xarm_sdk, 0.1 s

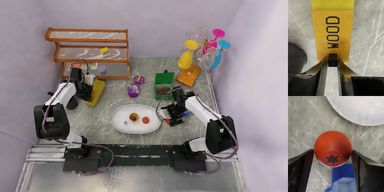R 191 -208 66, -15 35 -93, 91 42 1, 70. L 313 315 81, 35 -13 -93, -31 -95 2, 16. Camera -156 5 976, 48 -4 -87, 0 -100 5
right.set_servo_cartesian([191.0, -207.7, 66.3, 179.1, -22.2, 115.2])
right.set_gripper_position(664)
left.set_servo_cartesian([312.9, 314.8, 80.6, 179.0, -22.0, -17.4])
left.set_gripper_position(152)

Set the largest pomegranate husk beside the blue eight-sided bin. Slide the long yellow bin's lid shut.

right.set_servo_cartesian([203.2, -229.2, 25.8, 176.8, -21.8, 112.9])
right.set_gripper_position(542)
left.set_servo_cartesian([316.9, 314.6, 81.4, 179.5, -21.9, -17.7])
left.set_gripper_position(282)
